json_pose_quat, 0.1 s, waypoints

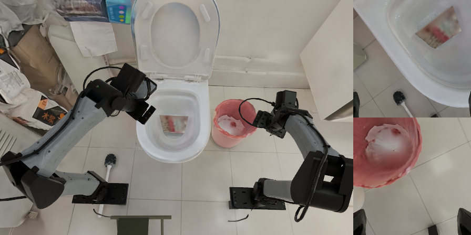R 286 -363 452, 31 -8 -95, -42 -90 -6, 82. L 281 156 605, 43 -14 -89, -57 -80 -16, 98. Camera -90 17 1245, 45 0 -89, 3 -100 1
{"right": {"position": [0.286, -0.363, 0.452], "rotation": [0.003, 0.963, -0.218, 0.161], "gripper": 0.082}, "left": {"position": [0.281, 0.156, 0.605], "rotation": [0.006, -0.921, 0.313, -0.233], "gripper": 0.098}}

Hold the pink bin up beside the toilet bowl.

{"right": {"position": [0.316, -0.372, 0.352], "rotation": [0.010, 0.921, -0.345, 0.178], "gripper": 0.074}, "left": {"position": [0.294, 0.057, 0.565], "rotation": [0.028, -0.864, 0.440, -0.242]}}
